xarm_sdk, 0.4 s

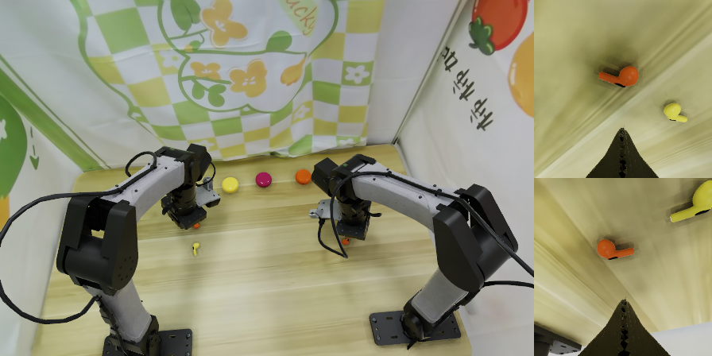R 224 -212 64, -9 -28 -95, 91 -41 4, 0. L 282 233 54, -11 19 -98, -76 -65 -4, 0. Camera -86 36 855, 53 -3 -85, -8 -100 -1
right.set_servo_cartesian([223.7, -212.3, 63.8, 177.6, 17.1, 65.2])
right.set_gripper_position(0)
left.set_servo_cartesian([282.0, 233.1, 54.3, -177.6, 12.5, -49.3])
left.set_gripper_position(0)

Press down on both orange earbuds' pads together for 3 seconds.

right.set_servo_cartesian([208.4, -214.9, 59.7, 178.2, 15.8, 54.6])
left.set_servo_cartesian([282.8, 229.7, 56.2, -178.5, 11.3, -45.3])
left.set_gripper_position(5)
